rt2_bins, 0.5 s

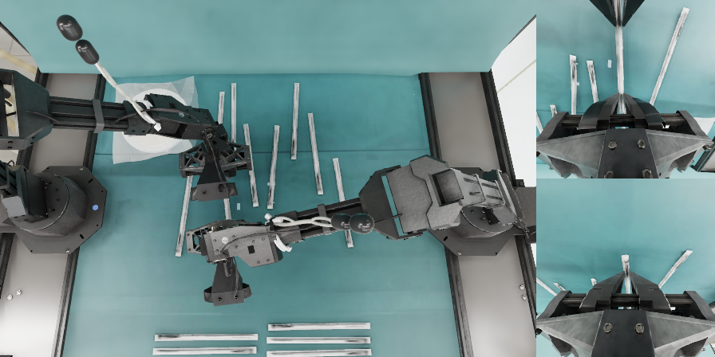R -55 75 40, 20 2 -98, -12 99 0, 7. L 74 95 42, -20 -2 -98, -12 99 0, 7. Camera -156 -16 796, 29 1 -96, 1 -100 -1

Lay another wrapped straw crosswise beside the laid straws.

0 109 121 136 127 126 167 232 104 140 136 127 127 169 235
